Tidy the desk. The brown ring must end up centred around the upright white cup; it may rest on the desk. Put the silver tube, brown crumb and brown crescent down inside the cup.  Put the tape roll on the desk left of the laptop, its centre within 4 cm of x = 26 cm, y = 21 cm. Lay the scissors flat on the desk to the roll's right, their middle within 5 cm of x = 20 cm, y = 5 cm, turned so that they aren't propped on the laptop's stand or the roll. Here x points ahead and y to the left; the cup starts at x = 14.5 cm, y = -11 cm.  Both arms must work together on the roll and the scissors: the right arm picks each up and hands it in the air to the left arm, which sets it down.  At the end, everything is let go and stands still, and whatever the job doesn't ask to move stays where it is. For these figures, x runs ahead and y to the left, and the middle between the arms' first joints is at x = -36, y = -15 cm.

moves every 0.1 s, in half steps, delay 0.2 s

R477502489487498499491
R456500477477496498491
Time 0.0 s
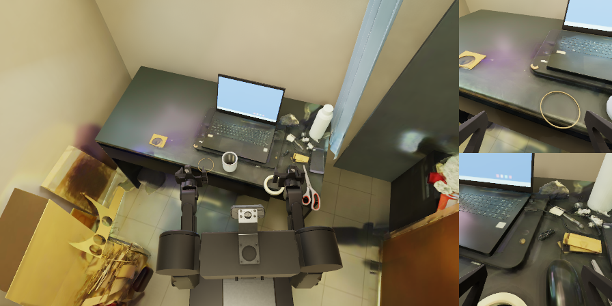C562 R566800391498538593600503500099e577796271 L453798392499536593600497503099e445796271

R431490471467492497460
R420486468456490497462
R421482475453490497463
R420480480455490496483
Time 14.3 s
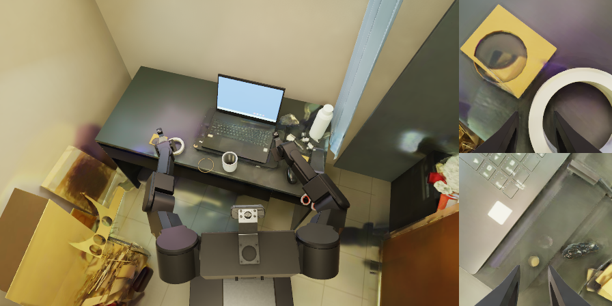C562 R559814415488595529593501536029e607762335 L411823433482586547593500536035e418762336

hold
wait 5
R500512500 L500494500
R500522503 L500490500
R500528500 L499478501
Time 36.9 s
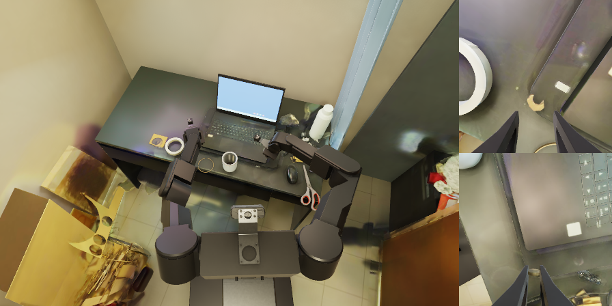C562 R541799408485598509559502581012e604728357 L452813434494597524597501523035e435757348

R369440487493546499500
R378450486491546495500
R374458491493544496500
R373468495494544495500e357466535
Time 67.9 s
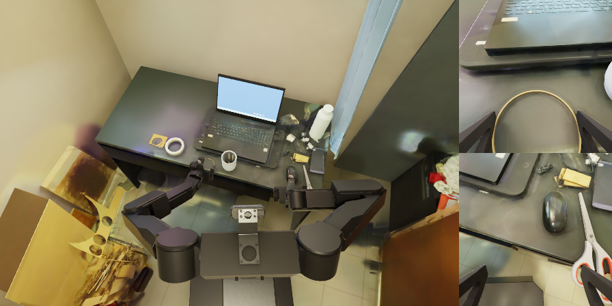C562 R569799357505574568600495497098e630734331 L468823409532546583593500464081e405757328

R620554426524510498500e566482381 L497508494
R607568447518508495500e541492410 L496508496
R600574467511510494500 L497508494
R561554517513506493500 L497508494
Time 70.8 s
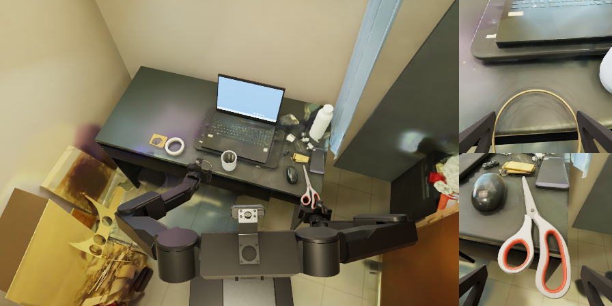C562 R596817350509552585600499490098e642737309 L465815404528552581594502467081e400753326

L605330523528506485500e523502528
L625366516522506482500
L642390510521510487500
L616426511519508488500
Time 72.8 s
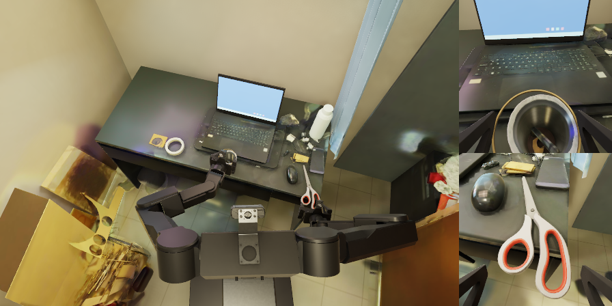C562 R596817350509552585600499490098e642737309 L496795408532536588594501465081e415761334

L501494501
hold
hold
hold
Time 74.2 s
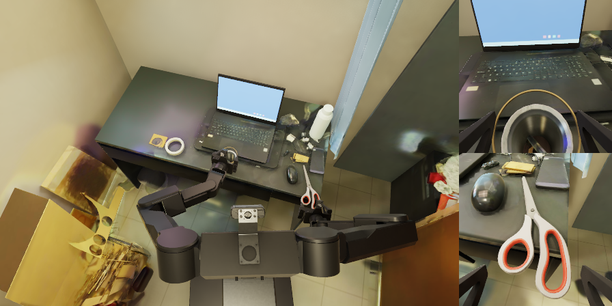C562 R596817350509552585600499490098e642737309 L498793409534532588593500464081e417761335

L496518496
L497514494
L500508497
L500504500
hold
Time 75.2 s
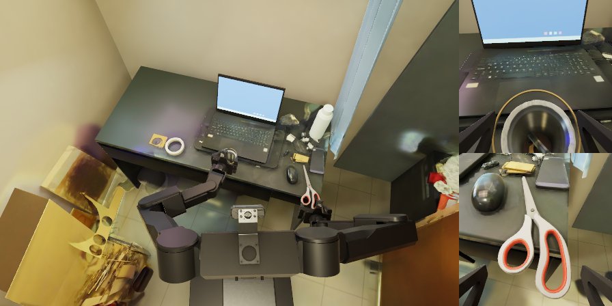C562 R596817350509552585600499490098e642737309 L497795408533533588594500465081e417762334

L501514496
L503510503
L504508507
L503510506
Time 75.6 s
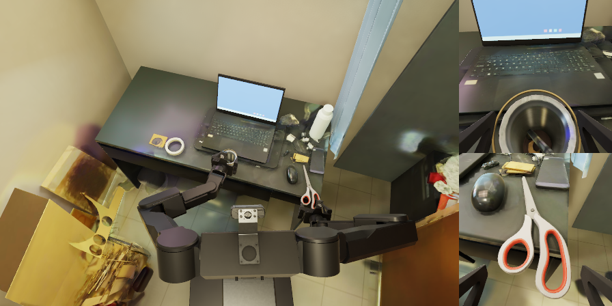C562 R596817350509552585600499490098e642737309 L498797408533534588594500465081e417763334

L500512506
L499516501
L499522499
L499532499
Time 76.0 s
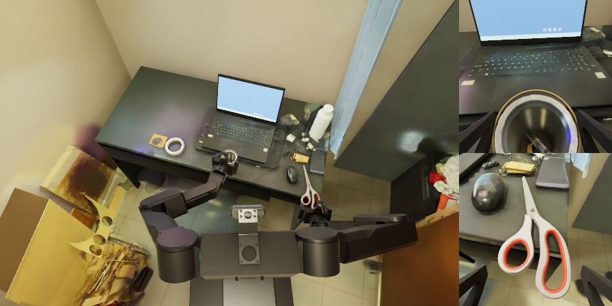C562 R596817350509552585600499490098e642737309 L498799409533533588594501465081e418764334

L499538499
L497550500
L497556500
L494562500
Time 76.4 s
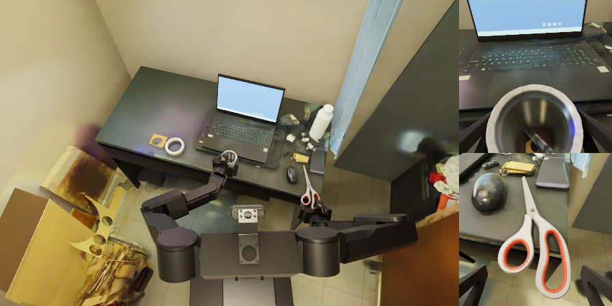C562 R596817350509552585600499490098e642737309 L499805408534532589593501464081e420766333

L493562502
L492556503
L492548503e517522485
L493528502497496500519e510516487
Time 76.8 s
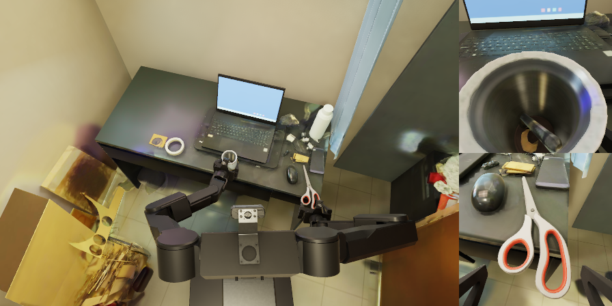C562 R596817350509552585600499490098e642737309 L499815408534532588593501463081e423769331

L492510503499496499519
L497496506499498499513
L496492510
L497492509
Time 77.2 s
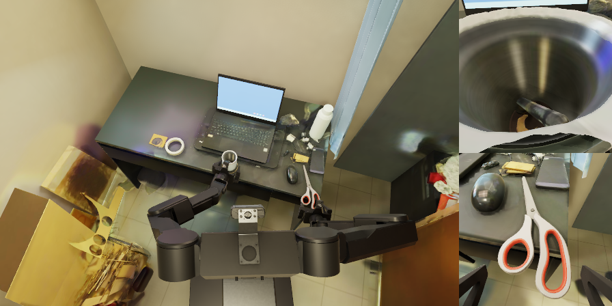C562 R596817350509552585600499490098e642737309 L499820407534534588593501464099e424772329

L497492509
L497494506
L499496504
hold
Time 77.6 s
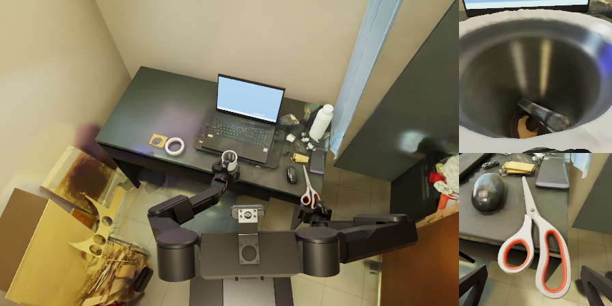C562 R596817350509552585600499490098e642737309 L499820407534534588593501464099e424772329

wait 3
R502506510 L495498490
R505510518500496500500 L492498479
R505512524 L486498459
R509514522 L474504443
R502514521 L468510426
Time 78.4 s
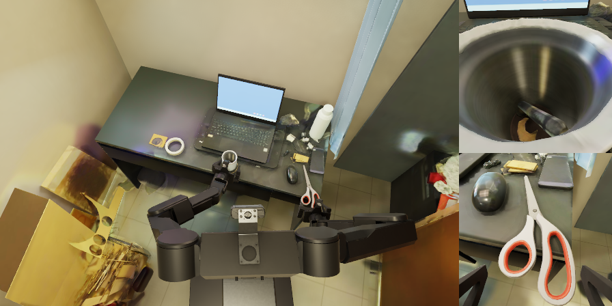C562 R596819353507552585600499492098e641737310 L498818406533533588594499465099e423772327

R501510525 L470506424
R502506527 L461482422494494500496
R504506525 L447464419489486500500
R502502516 L432430435484478499492
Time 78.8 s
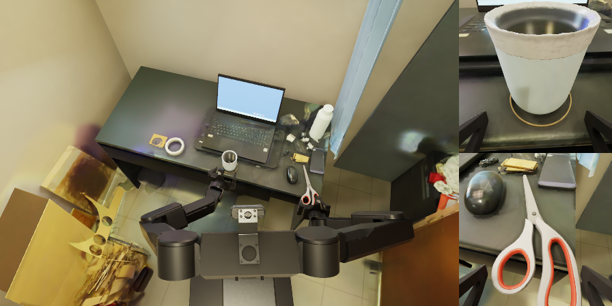C562 R597821357507553584600499492098e640738312 L490819394528537589595500470098e415772321

R500500508 L424410453479470499492e447476469
R502498504 L419390475480466498492e456466491
R502498504 L416392484477462495492
R502498504 L411400493479464499492
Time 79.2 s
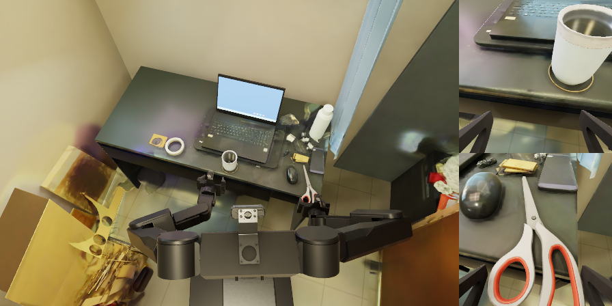C562 R597822359507553585600499492098e640738313 L473807384507553584600497494086e406767317

L410386514486466500492
L413410511487474502492
L415428511489480503492e455428513
L428456503490486502492e461456488
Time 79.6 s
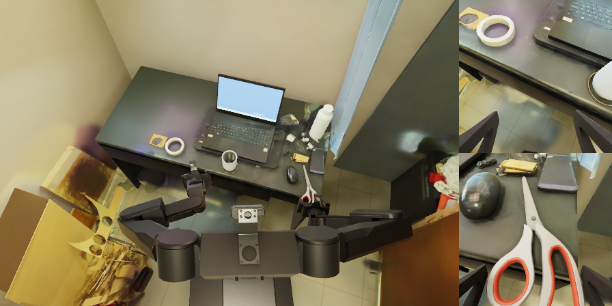C562 R597822359507553585600499492098e640738313 L455789384487567573598497520073e400756322

L441470507499490501492
L465484502500494503492
L484492499500498503492
L497494500501500501492
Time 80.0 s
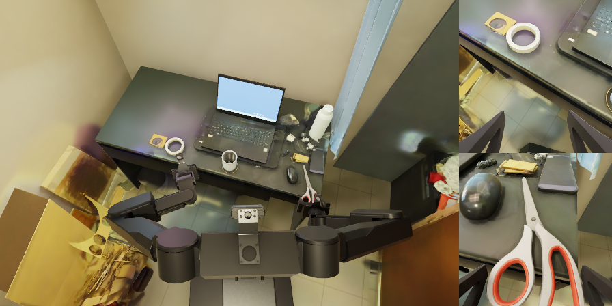C562 R597822359507553585600499492098e640738313 L444784384481571568596499528060e394748323

L496496499501500501493
L497498497
L497496497
L497498497
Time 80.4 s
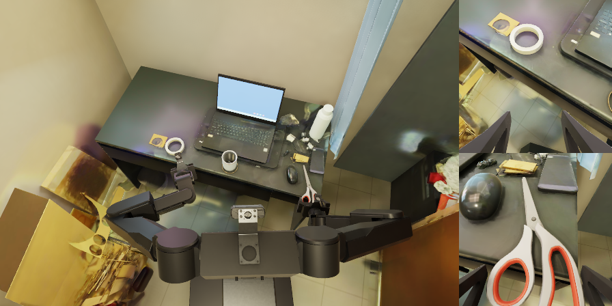C562 R597822359507553585600499492098e640738313 L444784384481571568596499528050e394747323

L496498499
L496498502
hold
hold
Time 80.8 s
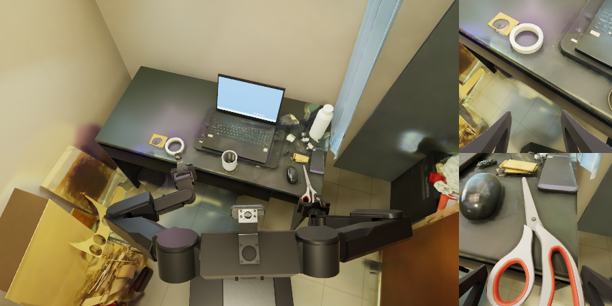C562 R597822359507553585600499492098e640738313 L444784384481571568596499528050e394747323

R500500500500500500460
R500500500500500500460
R500500500500500500460
R500500500500500500460
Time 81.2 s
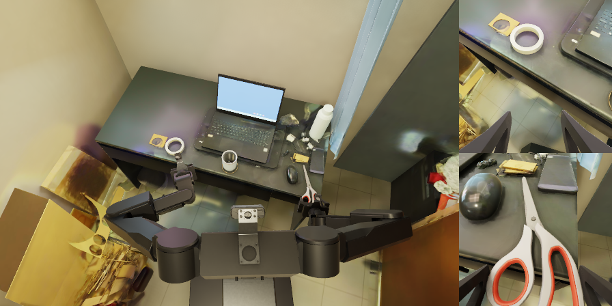C562 R597822359507553585600499492093e640738313 L444783384481571568596499528050e393747323

R500500500500500500460
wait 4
R500492492 L504496504498500496500
R501484484 L510492507495500490500
R496470469 L516486509494500483500
R495456456500496503490 L520482514492500479500
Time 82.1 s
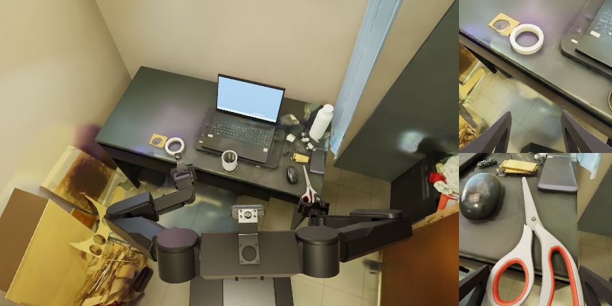C562 R597821359508553585600499492093e641737312 L444783384482572567596498528050e393747322

R465438447500482506490 L523482511491500475500
R443424441500472506490 L529484511489502471500e511538480
R408422457500464506490 L530484512489502468500e515546478
R385418485506458505490 L523496511488498466500
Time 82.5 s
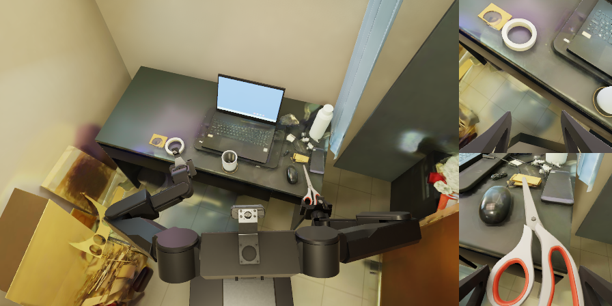C562 R593811351499551586600498502093e643732310 L447778387494578562595486527050e393748321

R366432505507454507490e484512534 L520498511485498466500
R357446511507454504490e472526547 L517492514485496466500
R362458518510460501490 L522496512485498466495
R362460527513460498490 L520498514485498466495
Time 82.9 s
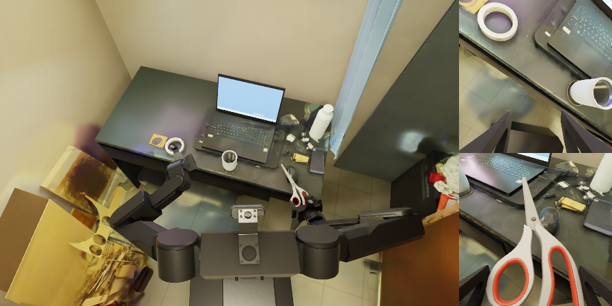C562 R572797353474546585595494532093e640731316 L452776389512582556590467528050e395754318

R361466531515466492490 L520500511485498466500
R365470535518472490490e405550597 L520498511485498466500
R357480532519476488490e382556598 L522500512482500467500
R374490540521488484490 L523500514484500468500
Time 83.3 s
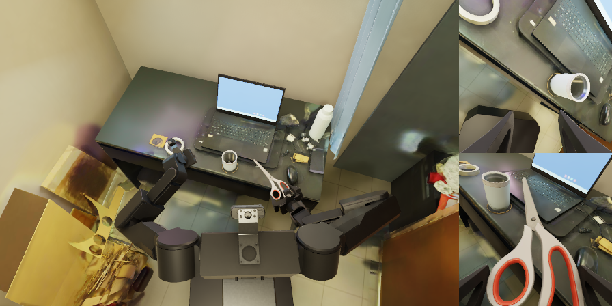C562 R545790361457538582583482552093e624738335 L455773391530582548582452531045e398758318

R370496545523492478490 L522500518485498466500
R365488546529496478490e302508605 L525498518485498466500
R363496546530500477490e321518562 L523506516486498471500e517512508
R380514551528510474490 L525510518488500475500e512506508
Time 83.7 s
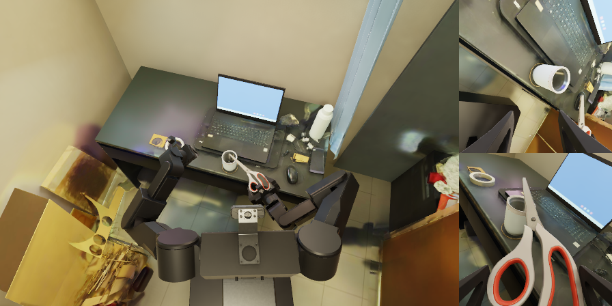C562 R520785370458529586578463550093e595744353 L459772394547578540570439536045e401761318

R389520563528518474490 L512514519491498483500
R383510566530518477490e403550483 L513512521492498485500
R390504561524516487490e428562471 L520516519494500489500
R414520551511518494490 L519520518496500493500
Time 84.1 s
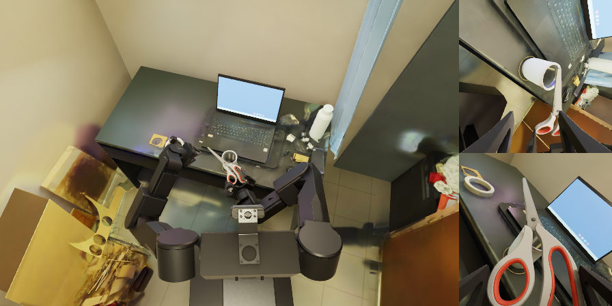C562 R494785380468517593571439536093e566748360 L463775396557575535563433540045e404763319

R436518539505512494490 L516516515
R443504528503504500490e465534476 L514514511
R473506513e499534477 L513508507
R506520503493508504490 L510504504
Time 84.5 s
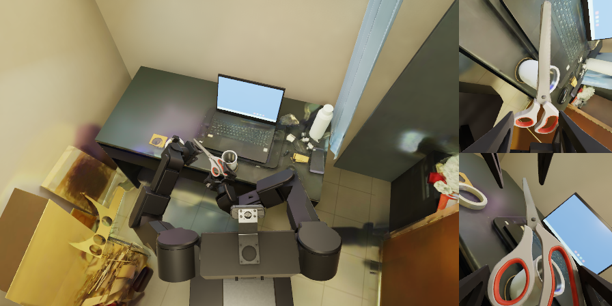C562 R478785387472510596570434527093e555755356 L464777399558574535562433541045e406765320

R507514498 L510502501e500498503
R504510498 L510502501
R501508496 L507502498
R501508496 L504502501
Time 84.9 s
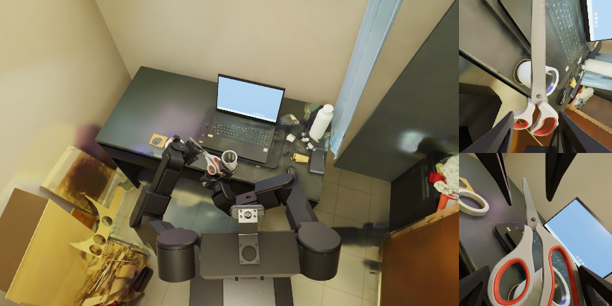C562 R479787388475511596571435526093e555758354 L465778399559573534561432541045e407765321

R501506496
R501504499
hold
hold
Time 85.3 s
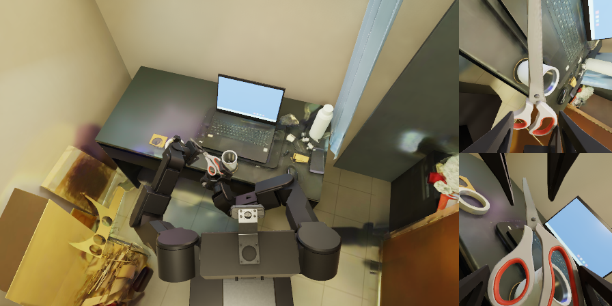C562 R479788388475512596571435527093e555758354 L465778399559574534561432541045e407765321

hold
L509512508
L516524518501500501500
L523530519
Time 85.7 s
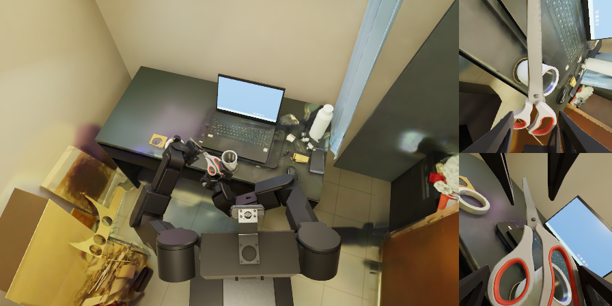C562 R479788388475512596572436527093e555758354 L465778400559573535561432541045e408765321

L522530515
L512524517
L509524517
L507516510
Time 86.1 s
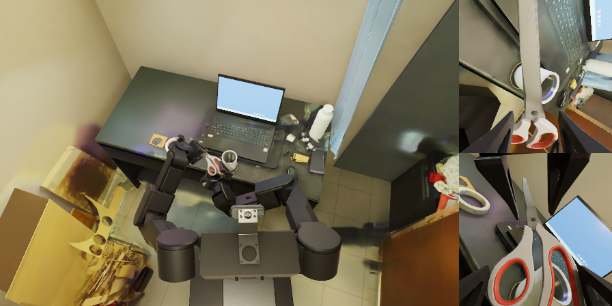C562 R479788388475512596572436527093e555758354 L469783403559573534561432541045e410767323

L504508504
L501502501500500503460
L501502501500500503460
L501502501502502504469
